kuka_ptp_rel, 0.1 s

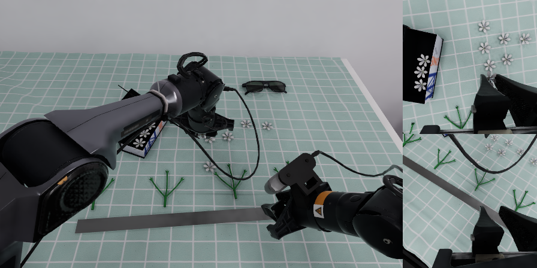R joints 37 70 -27 0 16 0, 223 -131 77, 45 33 -83, 59 -81 0, 35. L joints -42 124 -104 11 57 -35, 415 12 62, 30 -6 -95, -14 -99 2, 22. Camera 26 34 542, 63 -3 -78, -1 -100 4

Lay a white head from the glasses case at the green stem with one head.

R: PTP_REL {A1 -0.13, A2 -3.89, A3 1.81, A4 -1.22, A5 1.65, A6 1.30}
R: GRIP(36.0)
L: PTP_REL {A1 -2.65, A2 1.27, A3 -0.41, A4 1.65, A5 -0.23, A6 -4.51}
L: GRIP(11.1)
